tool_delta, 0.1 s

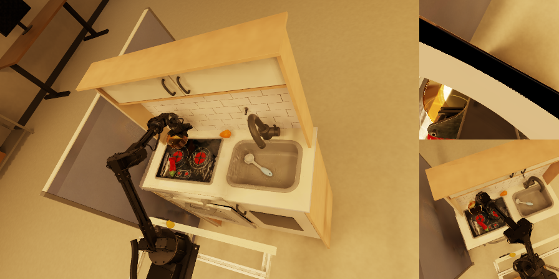R -477 704 589, -14 97 21, 97 9 20, 6. Camera 744, -38 74 55, 89 46 0

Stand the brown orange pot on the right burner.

R507501486499503500494
